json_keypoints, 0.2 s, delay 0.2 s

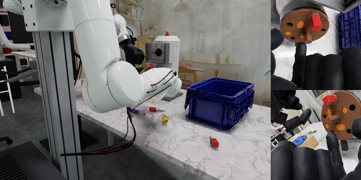R 434 -106 148, 97 21 10, 17 -93 32, 31, tips -19 -136 198, -6 -170 192, -30 -138 94, -13 -136 83, 2 -128 80. L 467 12 209, 81 21 -55, -15 -83 -54, 32, tips -37 147 187, -24 176 182, -29 139 86, -18 136 76, 1 130 70. Camera -291 -662 371, 70 65 -29, 68 -73 0
{"right": {"points": [316.9, -130.8, 136.5, 429.5, -82.2, 140.0, 438.0, -129.9, 156.2], "thumb": [-19.5, -136.4, 198.4], "index": [-6.2, -170.1, 192.0], "middle": [-29.8, -137.6, 94.4], "ring": [-13.3, -136.4, 82.5], "little": [1.8, -128.4, 80.1]}, "left": {"points": [369.8, -13.6, 275.3, 462.9, -9.3, 195.5, 470.6, 33.4, 223.4], "thumb": [-36.6, 147.1, 187.0], "index": [-23.8, 176.3, 182.5], "middle": [-29.0, 139.0, 85.6], "ring": [-18.0, 136.0, 75.8], "little": [0.9, 130.2, 69.6]}}

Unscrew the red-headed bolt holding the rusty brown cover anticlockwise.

{"right": {"points": [316.9, -130.7, 136.2, 429.7, -83.1, 140.0, 437.8, -129.3, 155.6]}, "left": {"points": [376.6, -36.8, 267.9, 469.1, -23.6, 188.6, 480.0, 11.8, 223.2]}}
